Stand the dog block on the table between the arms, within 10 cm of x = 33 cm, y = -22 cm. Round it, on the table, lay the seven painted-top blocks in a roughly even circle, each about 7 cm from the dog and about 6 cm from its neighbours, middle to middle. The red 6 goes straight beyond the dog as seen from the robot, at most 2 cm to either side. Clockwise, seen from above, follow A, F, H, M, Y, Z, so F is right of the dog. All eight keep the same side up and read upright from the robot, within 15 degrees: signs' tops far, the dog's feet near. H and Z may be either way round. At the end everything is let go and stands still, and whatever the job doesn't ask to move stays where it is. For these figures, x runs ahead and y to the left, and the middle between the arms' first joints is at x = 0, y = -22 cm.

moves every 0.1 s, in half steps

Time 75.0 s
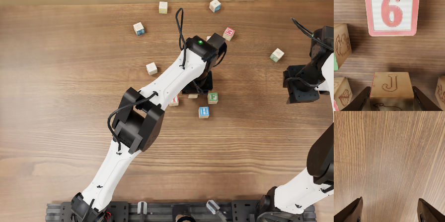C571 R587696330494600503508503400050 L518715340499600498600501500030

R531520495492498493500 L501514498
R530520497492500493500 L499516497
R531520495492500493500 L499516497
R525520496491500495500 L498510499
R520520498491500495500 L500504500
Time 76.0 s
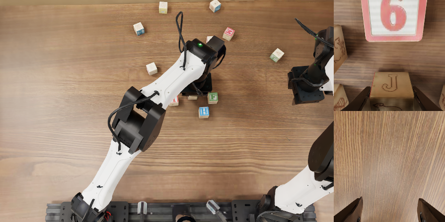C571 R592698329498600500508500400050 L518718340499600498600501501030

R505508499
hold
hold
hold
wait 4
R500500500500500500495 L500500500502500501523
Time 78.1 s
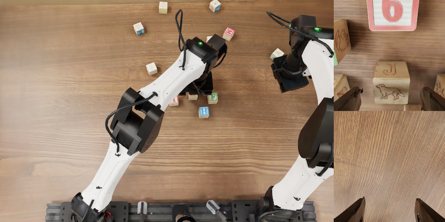C571 R584700342508600501524499403045 L518713339500600499600500502052

R454504570504488486500 L478408506511500493500
R460504548503492490500 L482424503510500494500
R462504545503494490500 L467438497507500495500
R460502553504494489500 L450448494505500499500
R452504567504492486500 L438448491
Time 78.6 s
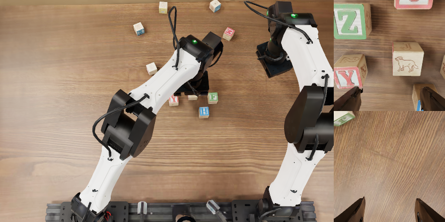C571 R576701355515599505533500406045 L513708336500600498600500503052

R459506546502492489500 L456448504510502494500
R461506547504492489500 L447448499510504494500
R460502553505492487500 L434452494509504496500
R456504563505490487500 L422454487506504497500
R447510562505486484500 L418454489509504496500
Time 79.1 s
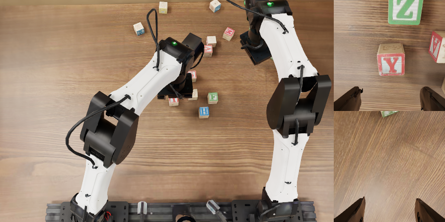C571 R567702367521597509541499409045 L500705333500600498600500504052

R446510564507482483500 L417456488509504496500
R464504546505486487500 L440460492509506496500
R469502542506484485500 L443462494507506495500
R466502545507482483500 L442466492507506495500
R465504547509476480500 L439466490506506497500
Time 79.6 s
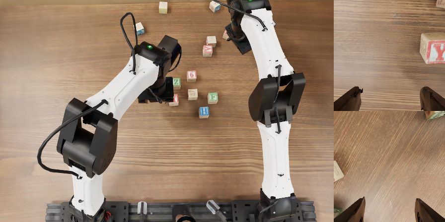C571 R560703379528595517550501414045 L487703329499600497600501504052

R461510542508474479500 L444464493509504496500
R466506534508472479500 L455466494509506496500
R474502533509472480500 L457468494508506498500
R479502527509472480500 L463470497506506497500
R482504515506472478500 L463472499508504498500
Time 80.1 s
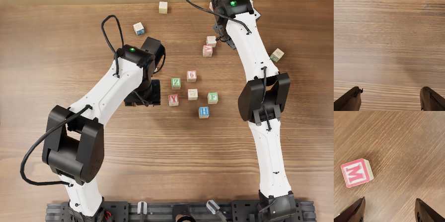C571 R554708388534589529564501423045 L478702326499600496600501503052

R481490509508472479500 L466472499508504498500
R479462513513472482500 L467470497507504500500
R480446514516474484500 L469470501508504498500
R484448511515476486500 L470472499507504500500
R485458505511478485500 L473474498507504500500
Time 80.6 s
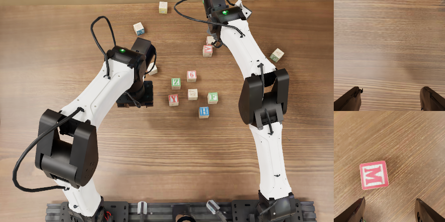C571 R551709392536584541575500434045 L473702325499600496600501503052

R485466503508480486500 L475474499507504500500
R482468503510480487500 L473474498507504500500
R481466505511480490500 L473472498507502500500
R484462500510484492500 L478474499507502500500
R489460496506490494500 L483474502507504500500
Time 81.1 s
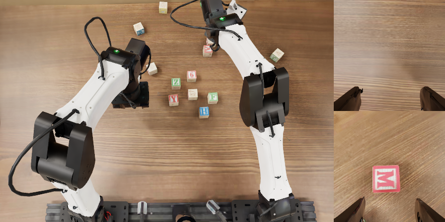C571 R550710394536580548582498442045 L471701324499600495600501503052

R491460492505494496500 L487476502507504500500
R490462494505496499500 L489476503507502500500
R490462494505498499500 L489476503507502500500
R490462494505498499500 L489476503507502500500
R489464496 L492480502507502500500
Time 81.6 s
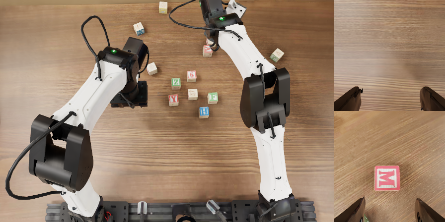C571 R549708394536579550582498443045 L470700325499600497600501502052

R493478496 L495488501
R499496497 L497496498
R502508497
R502510497
R504508498
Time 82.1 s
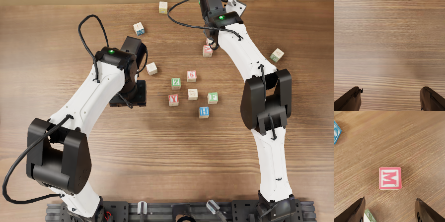C571 R548704394536578552583499444045 L469698325499600499600501502052

R503508499
R503506499
R502506501
R502506501
R502506501
R500504500
R500504500
R500504500
R500504500
R500504500
R500504500
R500504500
R500504500
R498504499
R516514509498500503500
R532526516495502504500
R532534524494502506500
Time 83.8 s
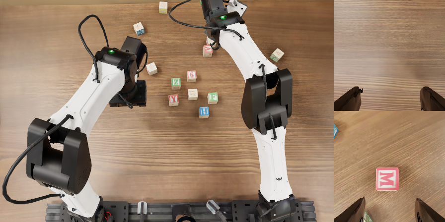C571 R550705394536579550582498443045 L469698325499600499600501502052

R529540529493500508500
R517536526493498508500
R506528522495496509500
R503524523498496508500
R504524521499496506500
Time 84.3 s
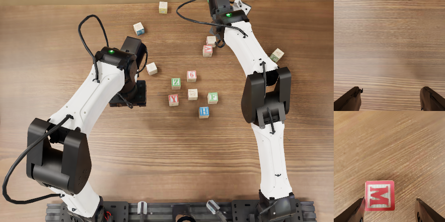C571 R554712397534582547582498443045 L469698325499600499600501502052

R506518517
R504520516
R503520515
R503524515
R504528514
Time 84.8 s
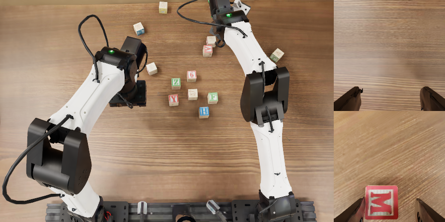C571 R554715399533582546583498444045 L469698325499600499600501502052

R503526515
R503518518
R502508520
R503504518
R503502515
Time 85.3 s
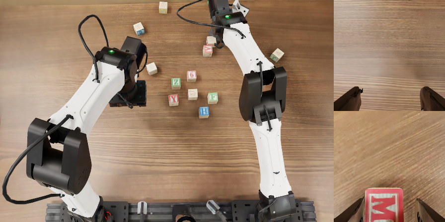C571 R554717399533583546583497444045 L469698325499600499600501502052

R504504514
R503504511
R503506511
R502504508
R501502505
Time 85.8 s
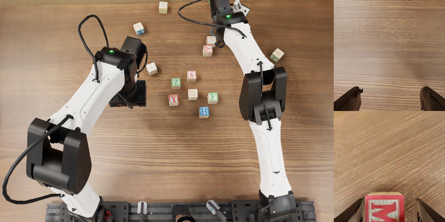C571 R555718400533583546583499444045 L469698325499600499600501502052

R500500504
R498498503
hold
hold
hold
hold
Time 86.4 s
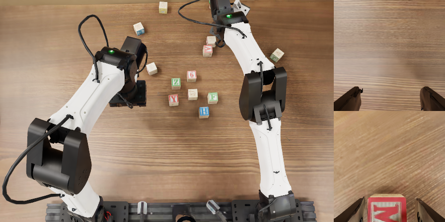C571 R555718401532582547583499444045 L469698325499600499600501502052

R500500500500498500460
R500500500500498500460
R501502498498500499471
R500502496498500499471
R502502497498500499471
R501482498502500501490
R500464500504500500490
R500438500508500502490
R497414501512500503490
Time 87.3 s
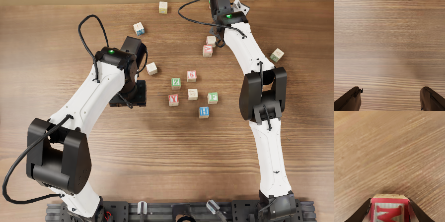C571 R554717401532582547583500445030 L469698325499600499600501502052

R488404488512484503490
R480400474511468502490
R471412462508454502490
R465430454503448502490
R460454442500444500490
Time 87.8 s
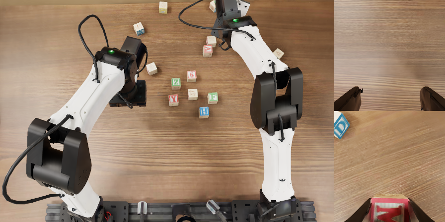C571 R551707396519580556593503463030 L469698325499600499600501502052

R456466433498442499490
R449468424498444499490
R443464420500444500490
R450462438503456502490
R444462437503456502490
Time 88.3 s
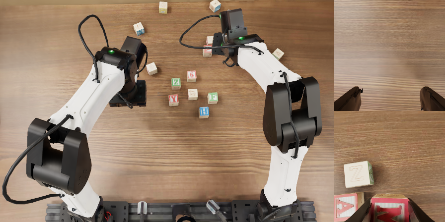C571 R545707383503582557600502492029 L469698325499600499600501502052

R439468430503454502490
R445470435503460502490
R443468434505458503490
R442470429505454503490
R448472435503460502490
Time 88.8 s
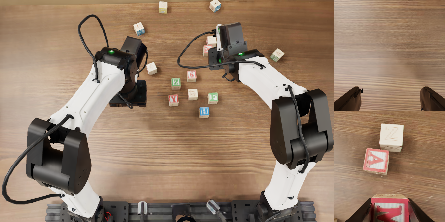C571 R538706370490583555599502516029 L469698325499600499600501502052

R443472432505456503490
R441472426505454503490
R449474433503460502490
R445472431505458503490
R443476423504454505490
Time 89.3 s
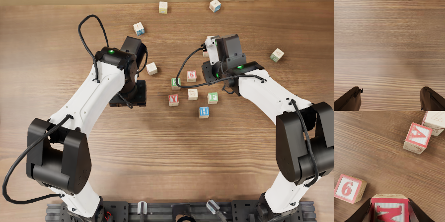C571 R530705358477583551592501539029 L469698325499600499600501502052

R450478431504460505490
R446476429504456505490
R443478423504452505490
R453480433504460505490
R452480432504456505490
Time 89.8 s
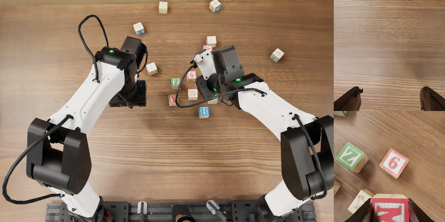C571 R522704347465583544580502560029 L469698325499600499600501502052

R453484426502452504490
R450486420502444504490
R450488420502442504490
R455490427502440504490
R457492431502438504490
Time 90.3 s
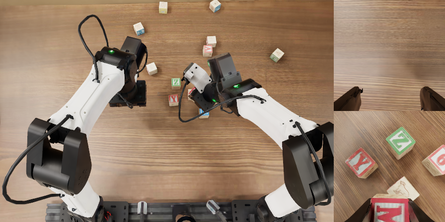C571 R516705336455584530558502581029 L469698325499600499600501502052

R460494437504438505490
R462498443506436506490
R464502451505436507490
R465508456503436506490
R469508470505436507490
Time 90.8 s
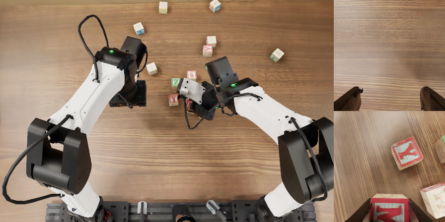C571 R512709326448585511526504596029 L469698325499600499600501502052

R472504481507438509490
R475502488507446511490
R477504491507456511490
R482506494507472511490
R486508496506484510490
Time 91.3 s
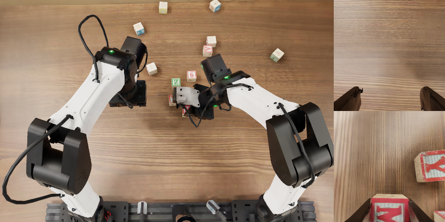C571 R509713324445584498499502600029 L469698325499600499600501502052

R488508497502492508490
R491514492499494506490
R493516489497496505490
R494516487496496507490
R496516484494498506490
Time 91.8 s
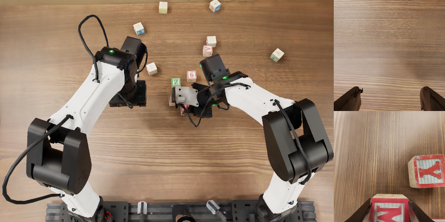C571 R508715326444583500497499600029 L469698325499600499600501502052

R498520480493498505490
R499516478493498505490
R499512478493498505490
R498506480493498505490
R498506480493498505490
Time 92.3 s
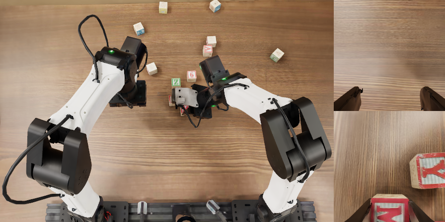C571 R508717326444583499497499600029 L469698325499600499600501502052

R498504480494498506490
R498504483495498504490
R499500490
R498496499
R498498499
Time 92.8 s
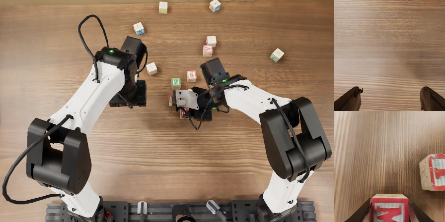C571 R508718324443582496496502600029 L469698325499600499600501502052

hold
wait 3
R500498500501500498518
R500498500501500498518
R500498500500500500515
hold
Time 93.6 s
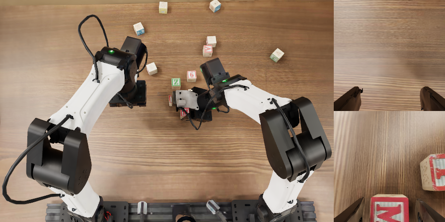C571 R508718324442582496496502600046 L469698325499600499600501502052

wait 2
R500482504504500500500
R499464506508500502500
R497440510514502504500
R495420513518504506500
R502422529513520501500
R509434540507534495500
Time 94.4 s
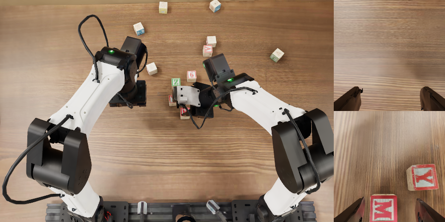C571 R508708325441581504499495600046 L469698325499600499600501502052

R520454561501546491500
R527460581501552491500
R533468598501552491500
R542478603500552493500
R539492595497544494500
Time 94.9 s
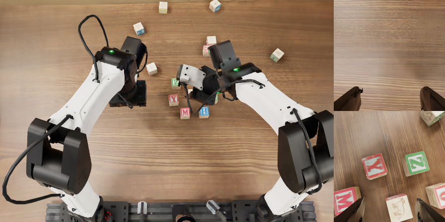C571 R513702339448583519526494596046 L469698325499600499600501502052

R541506589493544491500
R539506592493546491500
R534502580495540493500
R537500580494544494500
R538500582494548494500
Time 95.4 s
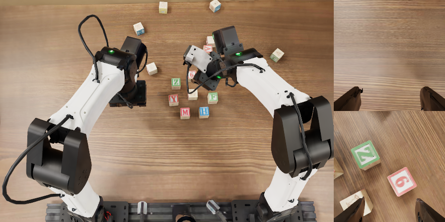C571 R519704353457586527547496588046 L469698325499600499600501502052

R537502584493554491500
R538502578493556491500
R536502570492558493500
R536502565492560493500
R533502559492560493500
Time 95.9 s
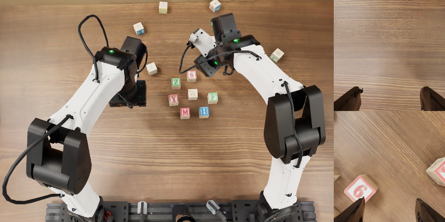C571 R524705364470590533571498570046 L469698325499600499600501502052

R530502555492562493500
R528500551493562496500
R523498548493560496500
R521498543493560496500
R520500544495560497500
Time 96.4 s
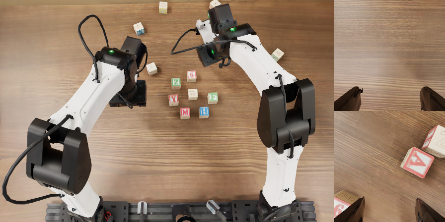C571 R529705371484593533590501543046 L469698325499600499600501502052

R518500541498556496500
R513500538498552496500
R510498531498544496500
R507498532499542497500
R508498530499540497500
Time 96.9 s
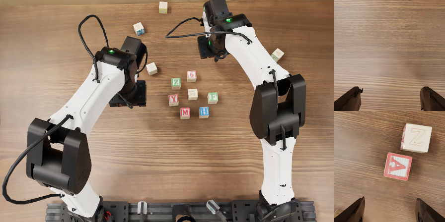C571 R532706375494595531599501517046 L469698325499600499600501502052

R508500530498540499500
R506500525501530498500
R504500521504520498500
R503500515504514498500
R501500514505510496500
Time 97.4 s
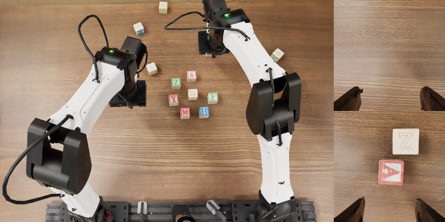C571 R532705377497595530600502504046 L469698325499600499600501502052

R500500512505508496500
R500502512505506496500
R498502511
R499500509
R499498506
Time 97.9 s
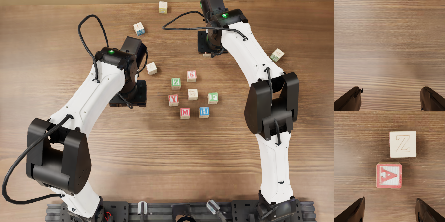C571 R533706378500595531600500502046 L469698325499600499600501502052

R500496504
R498496503
hold
hold
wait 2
R508514507497502501500
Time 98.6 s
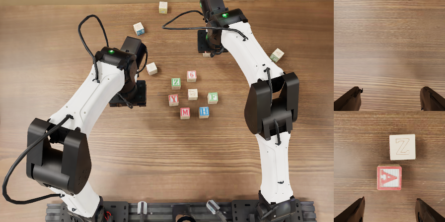C571 R532706379500595532600500501046 L469698325499600499600501502052

R515526514
R515534514
R512536512
R512530512
R512524512
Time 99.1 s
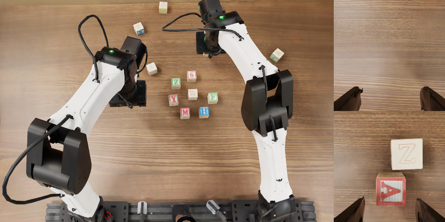C571 R532712381500595531600499501046 L469698325499600499600501502052

R513522510499502502500
R513524510
R511524509
R509522508
R508518507
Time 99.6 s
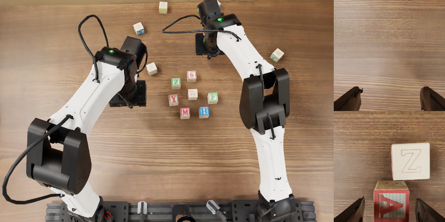C571 R532716383500595531600499501046 L469698325499600499600501502052

R508516507
R506516506
R506516506
R507512504
R505506503
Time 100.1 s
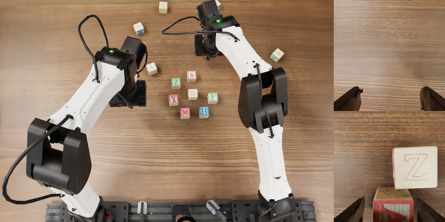C571 R532719383500595531600499501046 L469698325499600499600501502052

R506502501
R506502501
R506502501
R507502500
R507502500
R507502500
R504502500
hold
